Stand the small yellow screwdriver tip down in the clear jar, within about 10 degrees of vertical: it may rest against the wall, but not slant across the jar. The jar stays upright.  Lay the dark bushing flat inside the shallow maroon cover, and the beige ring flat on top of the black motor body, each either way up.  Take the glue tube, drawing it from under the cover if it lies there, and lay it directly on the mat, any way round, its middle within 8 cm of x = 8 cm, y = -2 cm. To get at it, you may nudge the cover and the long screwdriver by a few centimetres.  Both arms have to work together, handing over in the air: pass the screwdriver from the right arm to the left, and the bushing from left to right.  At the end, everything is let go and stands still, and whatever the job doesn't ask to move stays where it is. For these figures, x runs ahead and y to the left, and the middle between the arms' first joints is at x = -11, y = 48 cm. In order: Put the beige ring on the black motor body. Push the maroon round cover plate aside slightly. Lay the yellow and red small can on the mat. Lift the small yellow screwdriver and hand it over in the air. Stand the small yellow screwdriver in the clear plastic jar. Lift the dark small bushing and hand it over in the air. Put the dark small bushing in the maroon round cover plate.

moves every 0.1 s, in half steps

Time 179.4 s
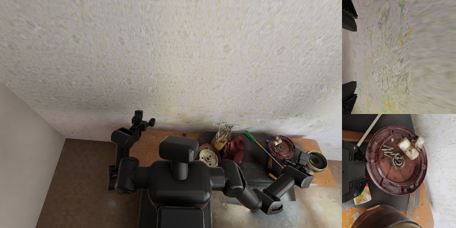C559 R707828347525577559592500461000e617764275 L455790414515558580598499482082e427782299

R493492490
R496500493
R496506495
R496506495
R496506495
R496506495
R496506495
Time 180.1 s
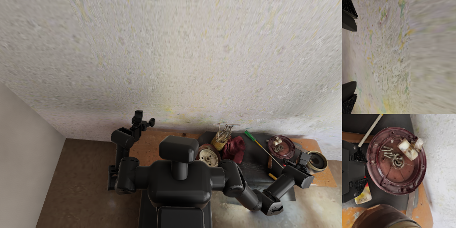C559 R707827347525577559592500461000e617764274 L455790414515558580598499482082e427782299

R498506494
R499504496
hold
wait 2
R502500499503504503514
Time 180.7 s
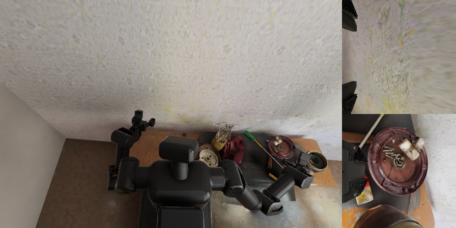C559 R707827346525577559592501460001e617765275 L455790414515558580598499482082e427782299

R506500498504510505506
R514498498507524510508
R518496499511534516500
R525492499515544523513
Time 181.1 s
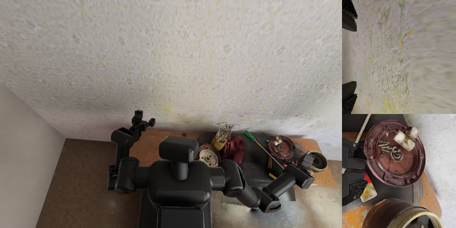C559 R710827345529576558582511444008e617766279 L455790414515558580598499482082e427782299

R529492500518552526511
R534488501520556525518
R532488503520556525513
R530488504520556527518
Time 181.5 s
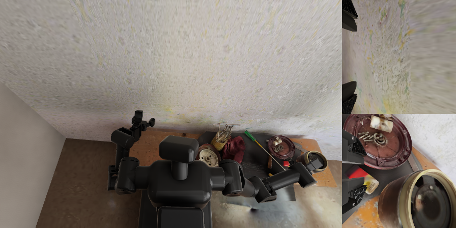C559 R716827344537576553551532420026e618765292 L455790414515558580598499482082e427782299

R532488503522556527513
R530488504522554525517
R526490505520550525512
R521490508517540522513
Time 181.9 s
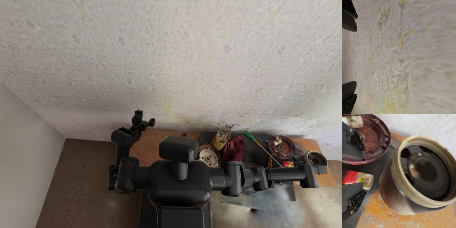C559 R722825343543577548513547413044e621761305 L455790414515558580598499482082e427782299

R519490507515534516509
R510496505510522512507
R507496504508514506500
R506494500502506501500
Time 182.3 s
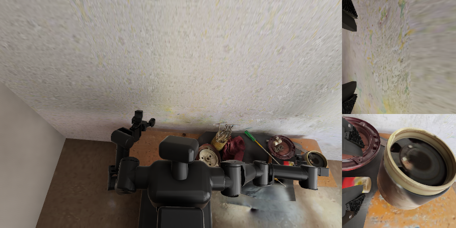C559 R724824344544577546497553415052e622757310 L455790414515558580598499482082e427782299

hold
hold
hold
R502508499
R502518499
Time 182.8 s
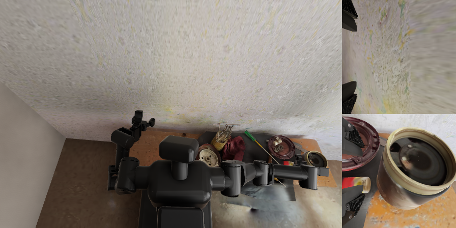C559 R724825344544577546497552415052e623756310 L455790414515558580598499482082e427782299

R504540499500498500500
R506554498500496500500
R501558498
R498556499
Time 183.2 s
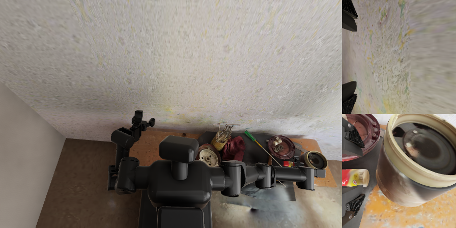C559 R725835344544577546498552415052e625755306 L455790414515558580598499482082e427782299

R498546499
R496540499
R498528501
R498522501e519476480
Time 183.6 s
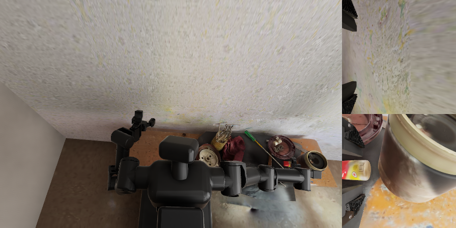C559 R725842344543577547498552415052e627753303 L455790414515558580598499482082e427782299

R500510500502498501460e515482485
R499506496500498500460e510486491
R500500500500500500460
R497502503501500502465
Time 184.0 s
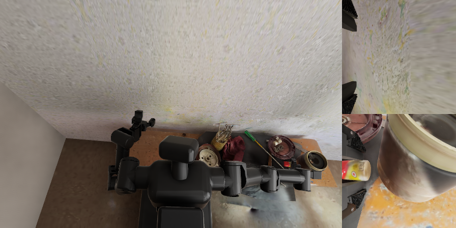C559 R725842344543577547499553415036e628751301 L455790414515558580598499482082e427782299

R496502501501500502465
R498504499500500500464
hold
hold
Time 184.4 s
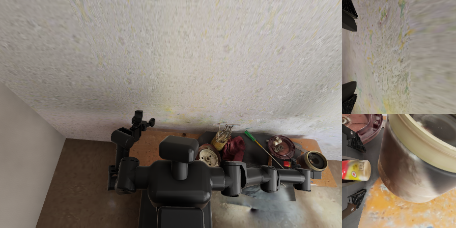C559 R725843344543577547499553415036e628751301 L455790414515558580598499482082e427782299

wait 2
R502494493
R504488486
R504460486
R506434492
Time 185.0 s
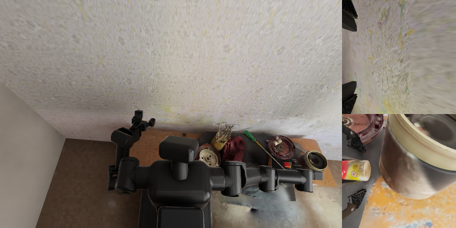C559 R724839342541578547499552415036e627753302 L455790414515558580598499482082e427782299

R501430496501492498490
R493438496501484496490
R463468496499470498490
R445486497499458498490
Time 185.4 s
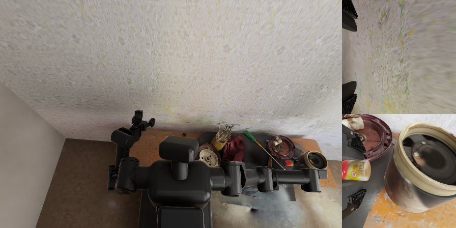C559 R718829343534576555513555417036e625756300 L455790414515558580598499482082e427782299

R431500491496450499490
R424504489496444499490
R419506488496440499490
R418504484493440498490
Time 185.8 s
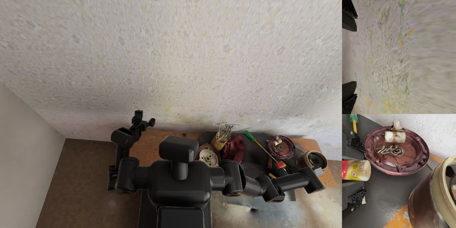C559 R702829342510576565544555429036e625758289 L455790414515558580598499482082e427782299

R419504486494438495490
R418502488495438497490
R415504487495438497490
R416502491497436497490
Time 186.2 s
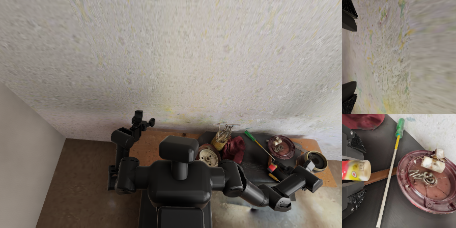C559 R684829341482576562571554454036e625756278 L455790414515558580598499482082e427782299

R414504491498436499490
R415502493498438499490
R413500494498438499490
R413500496498436499490
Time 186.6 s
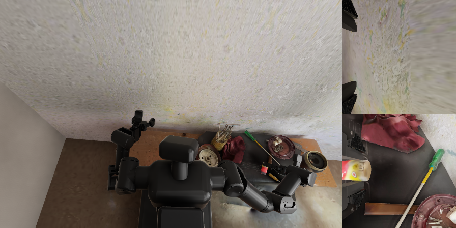C559 R666830339458577548584553489036e626754273 L455790414515558580598499482082e427782299

R415500495499436498490
R415500495500438500490
R419500494498442501490
R426500496499446498490
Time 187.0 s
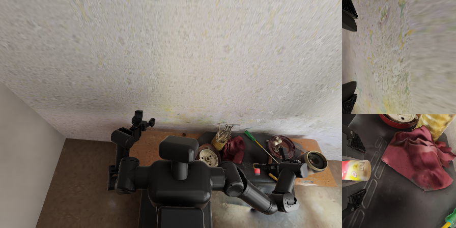C559 R650830338442577527581553524036e627751272 L455790414515558580598499482082e427782299

R441508496499456498490e515476502
R451516497500464500490e517476508
R476534496498478499490
R487548498498490501490
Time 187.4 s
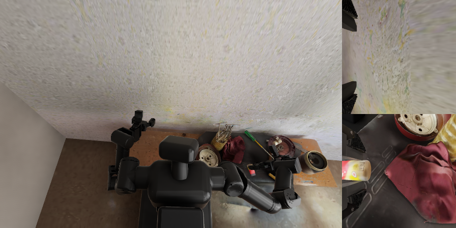C559 R642835337438577514575553540036e629749273 L455790414515558580598499482082e427782299

R496544501
R499534502
R501526502
R501520504
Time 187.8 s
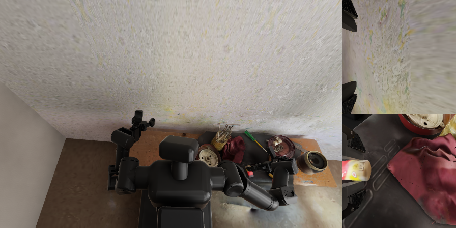C559 R641842337438577513574553541036e628752276 L455790414515558580598499482082e427782299

R501508504e506494507
R501502504e507490502
R506498500
hold
